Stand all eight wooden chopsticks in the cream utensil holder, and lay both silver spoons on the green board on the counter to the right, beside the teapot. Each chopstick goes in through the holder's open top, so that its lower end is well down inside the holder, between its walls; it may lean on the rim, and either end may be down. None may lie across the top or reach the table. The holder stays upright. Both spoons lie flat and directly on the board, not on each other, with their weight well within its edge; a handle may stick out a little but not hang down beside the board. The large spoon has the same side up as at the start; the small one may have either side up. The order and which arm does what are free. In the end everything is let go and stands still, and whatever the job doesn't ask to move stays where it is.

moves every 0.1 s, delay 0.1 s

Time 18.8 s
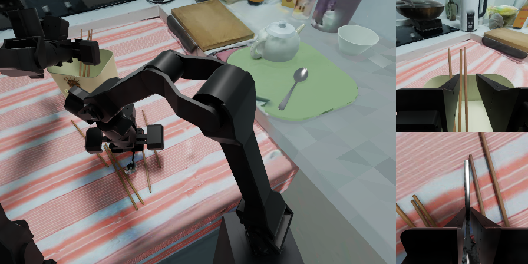C551 R450639352500596529600499504004 L409604422522539589597499476025

R528469509499503500496 L502483467489492497500
R542462514500505500496 L502485452481487495500
R556465518500507500496 L502497446475483493500
R561470519500508500496 L502506447473481492500
R565476520500510500496 L502514451473481492500
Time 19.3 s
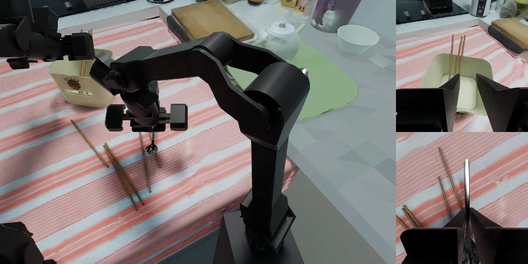C551 R472623359503596529600499495004 L410599400507566575599489501025

R566478520500510500496 L502517455473481492500
R567481520500511500496 L502523458473481492500
R567483520500511500496 L501525460473481493500
R568486521500512500496 L502531462473481493500
R568487521500512500496 L502535464473481492500
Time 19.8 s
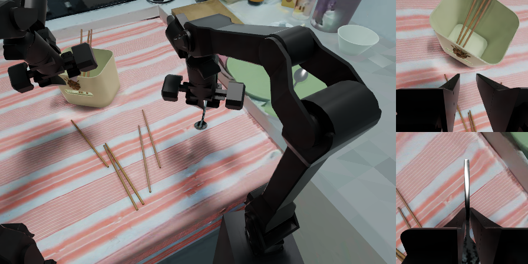C551 R505614368508596527597499476004 L410609379496593537591488539025

R568489521500512500496 L502540468474482492500
R568489521500512500496 L502544472475483493500
R568492521500511500496 L502542480481487495500
R568493522500511500496 L501538488487490496500
R569496521500510500496 L501528495493495498500
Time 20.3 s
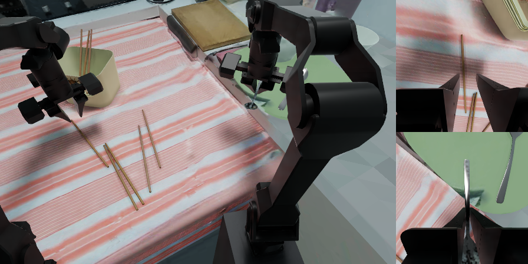C551 R537611377513596525591499458004 L411627367499600501578500563025

R568497522501509500496 L501519498498499499500
R566500520500508500496 L500508499
R563501520500507500496 L499503499
R553503517500504500496
R544504514500503500496
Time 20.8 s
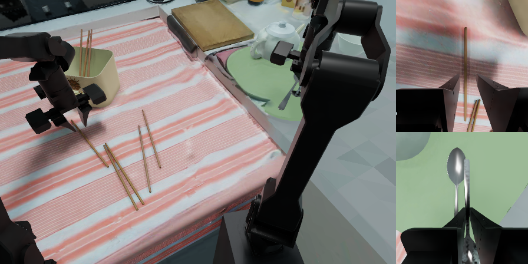C551 R570611387516596523584499445004 L411634366500600498576501565025

R528504509
R520502506
R509501503
R503500501
hold
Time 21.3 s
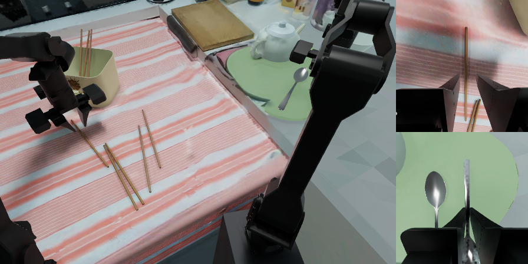C551 R581613390516596523583499444004 L411634365500600498576501565025

hold
R499506500 L501507499
R499514501 L501513497
R499518501 L501516498
R500517500 L500516499
R500511500 L500511500
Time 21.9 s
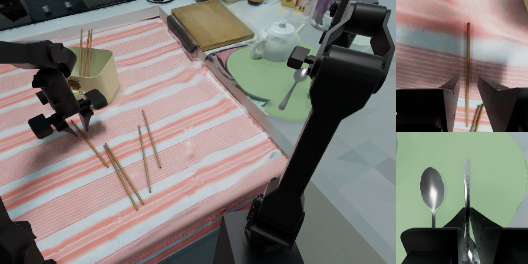C551 R581619390516596523583499444004 L411639364500600498576501565025

R500505500 L500506500
R500501500500500500522 L500502500499500500475
R500501500500500500522 L500501499499500500475
R500500500500500500519 L500501500500500500490
hold
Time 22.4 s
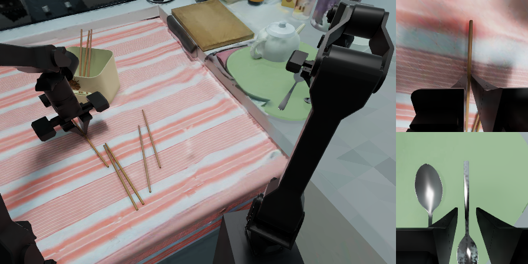C551 R581621390516596523583499444026 L411641365501600498577501564003

hold
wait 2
R499490498 L500491500
R499480497 L500480501501502500497
R493468487500500500514 L500460508508507502497
R489462478500500500514 L500445513513511504497
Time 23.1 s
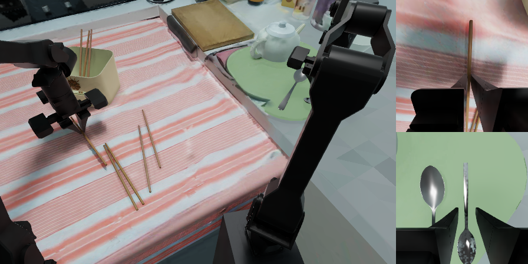C551 R580614388516596523583499444034 L411634365500600501578500562003

R487467474500500500506 L500437523520516506497
R487474474 L500436526523519506497
R489485480 L500439531526521507497
R493490486 L501441533526521507497
R497496494 L501444535526522507497
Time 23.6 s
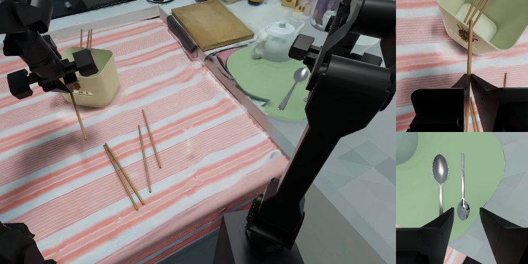C551 R574602378516596523583499444039 L411606378497593536593489534003

R499498498 L502445537526522507497
L501447542527521507497
L502447546527521507497
L502453549523519507497
L502459550520517506497
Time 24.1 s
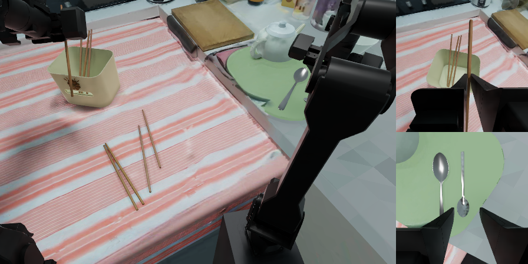C551 R574601377516596523583499444039 L412581399510568572599492493003

L502474546514512504497
L502486541510508503497
L500498528505504501497
L502503519
L501503509
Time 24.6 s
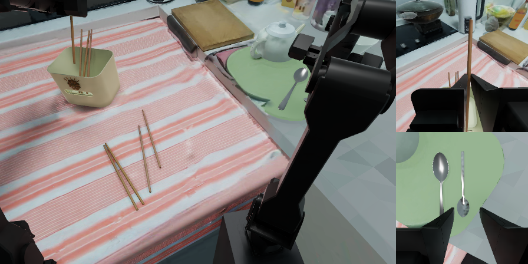C551 R574601377516596523583500444039 L413574419520555581597499477003

L501500503
hold
hold
L500507502
L500516504
L500533503
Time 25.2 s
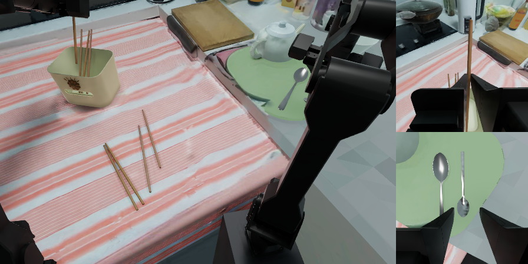C551 R574601377516596523583500444039 L413576421520554581597499477003

L500546501
L500550500
L500547500
L500538500
L500534500
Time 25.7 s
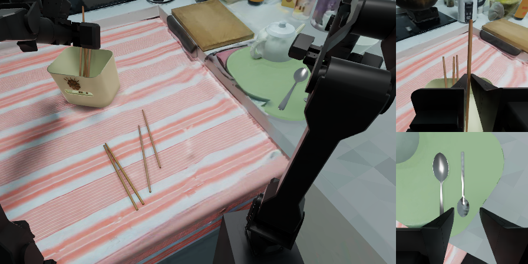C551 R574601377516596523583500444039 L413597420520554581597499477003

L500522500
L500515500
L500507500500500500522
L500502500500500500522
L500500500500500500519
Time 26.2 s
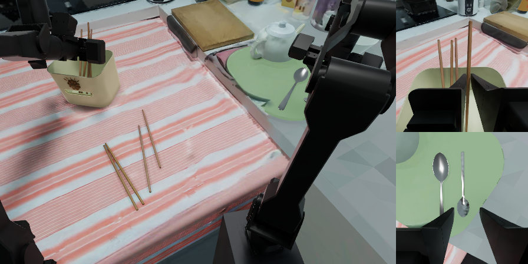C551 R574601377516596523583500444039 L413606420520554581597499477027

hold
hold
hold
hold
L503496491499499500500
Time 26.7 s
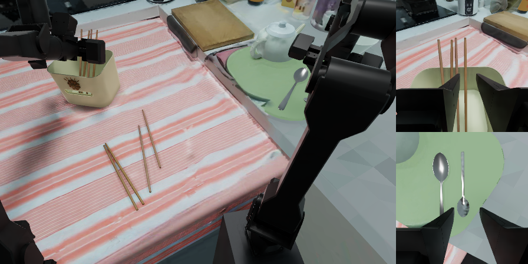C551 R574601377516596523583500444039 L413606420520555581597499477025

L507491482498499500500
L514488464492495498500
L519489449487491497500
L522495438482486496500
L523501435478484495500
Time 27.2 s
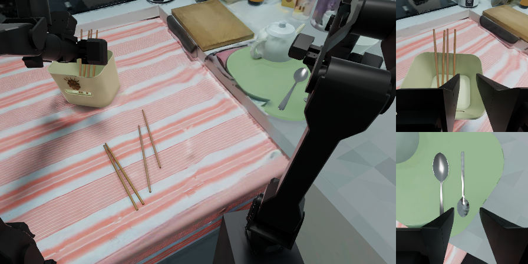C551 R574601377516596523583500444039 L420601400513567573599494488025

L523508434475482495500
L523511434473481494500
L522517435472480494506
L522520436472480494506
L521528439474481495500
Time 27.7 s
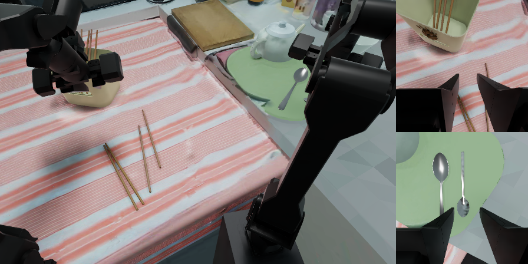C551 R574601377516596523583500444039 L430605370500591541597490521030

L521533442475481495500
L518541450478484496500
L516545457481486496500
L511544471486490497500
L507539483491493497500
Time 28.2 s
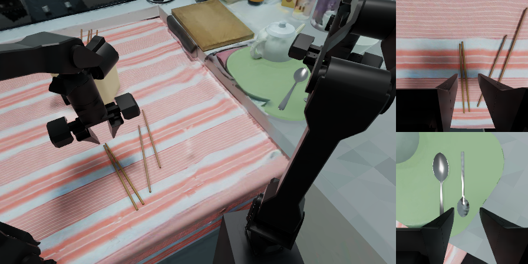C551 R574601377516596523583500444039 L438625342499600501585501552031

L502528493496497499500
L501520497
L501509500
L500503500
hold
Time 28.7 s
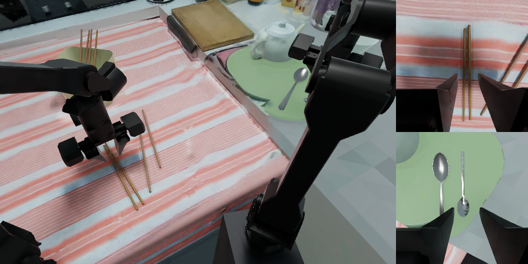C551 R574601377516596523583500444039 L439634340499600498584502554031

hold
hold
L500507500
L500513500
L500516500
L500515501
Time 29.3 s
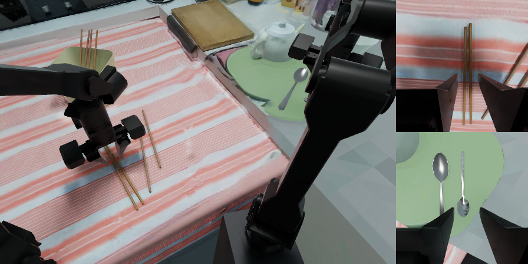C551 R574601377516596523583500444039 L439637340499600498584502554031

L500510500
L500506500
L500503500500499500469
L500501500500499500469
L500501499499500500484
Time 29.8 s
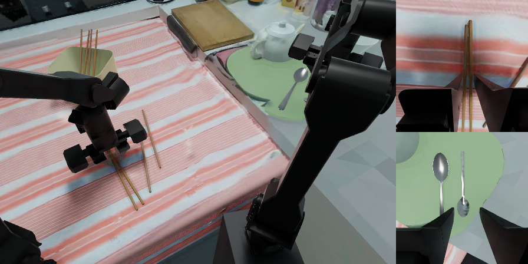C551 R574601377516596523583500444039 L439641341500600498584501554008

L500501500500500500493
L499501500500500500493
L499501499499500500493
L499490501500501500493
L499480504
L495463515506504502493
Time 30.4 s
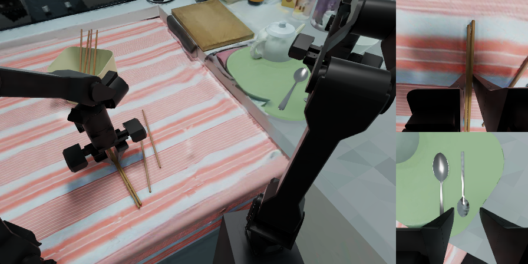C551 R574601377516596523583500444039 L439637341500600498584501554008

L493451525512507502493
L490444535517511503493
L488445540519514504493
L486446545521516505493
L485448547523516505493
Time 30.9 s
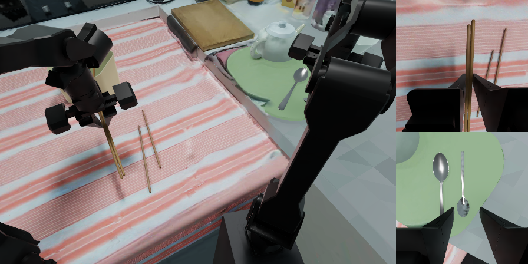C551 R574601377516596523583500444039 L434613358498597525593493535008

L485450548525517505493
L485451549525518505493
L484452551525518505493
L484453552525518505493
L484457554523516505493
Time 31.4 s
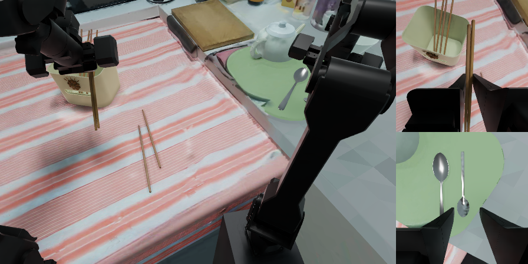C551 R574601377516596523583500444039 L428592381504581559599491505008

L484459555522515505493
L484465554519513504493
L484469553516512503493
L486478545511508502493
L488484538508505502493
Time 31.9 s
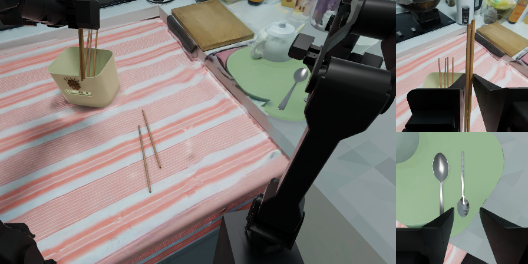C551 R574601377516596523583500444039 L419575411519557580598498478008

L493492527504503501493
L494496519
L498498508
L499499502
hold
